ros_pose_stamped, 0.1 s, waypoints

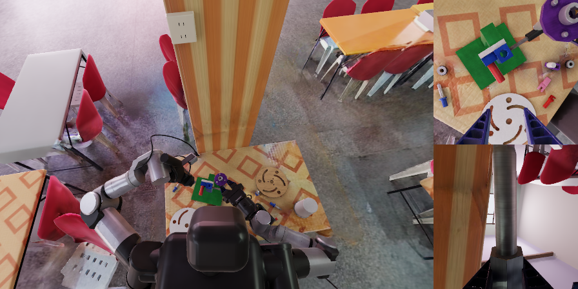R 365 -38 312, 77 58 -25, -62 76 -16, 27. L 348 106 388, 16 -36 -92, -69 -71 16, 35. Camera 37 -32 1314, 48 2 -88, 0 -100 -2
right_pose: {position: {x: 0.3654, y: -0.0383, z: 0.3122}, orientation: {x: -0.311, y: 0.726, z: 0.146, w: 0.596}}
right_gripper: {position: 0.0269}
left_pose: {position: {x: 0.3479, y: 0.1064, z: 0.3881}, orientation: {x: 0.913, y: -0.354, z: 0.145, w: 0.143}}
left_gripper: {position: 0.0349}

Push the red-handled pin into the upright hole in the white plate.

right_pose: {position: {x: 0.3697, y: -0.0174, z: 0.3147}, orientation: {x: -0.294, y: 0.724, z: 0.166, w: 0.601}}
right_gripper: {position: 0.0000}
left_pose: {position: {x: 0.3480, y: 0.1066, z: 0.3881}, orientation: {x: 0.913, y: -0.354, z: 0.145, w: 0.143}}
left_gripper: {position: 0.0353}
